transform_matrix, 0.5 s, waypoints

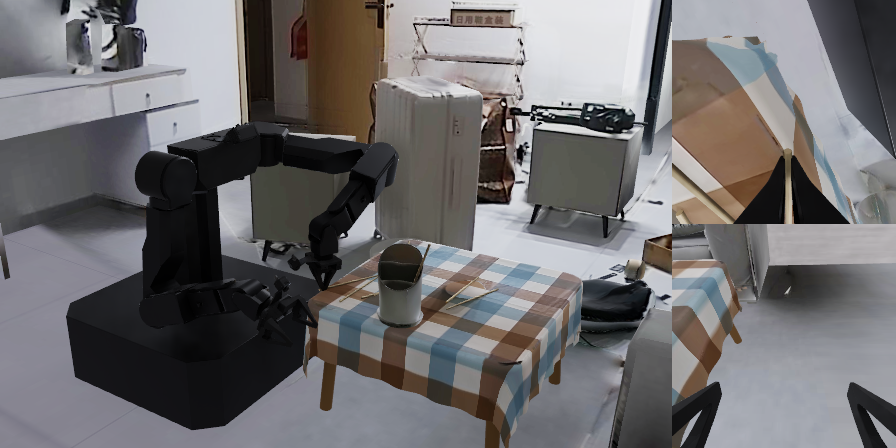R 554 -228 40, 93 0 -36, -1 -100 -3, 99. L 423 66 12, 1 -1 -100, -89 45 -1, 4. Base. Camera 1407 -1408 845, -51 79 -34, 84 54 0
right matrix: 0.357 -0.013 0.934 0.554 -0.031 -1.000 -0.002 -0.228 0.934 -0.028 -0.357 0.040; gripper: 0.099
left matrix: -0.454 -0.891 0.011 0.423 -0.891 0.454 -0.009 0.066 0.004 -0.014 -1.000 0.012; gripper: 0.004
base: 0.000 0.000 0.000

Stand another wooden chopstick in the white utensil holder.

right matrix: 0.356 -0.013 0.934 0.555 -0.031 -1.000 -0.002 -0.228 0.934 -0.028 -0.356 0.040
left matrix: -0.232 -0.973 -0.012 0.445 -0.843 0.208 -0.497 0.064 0.486 -0.105 -0.868 0.209; gripper: 0.000
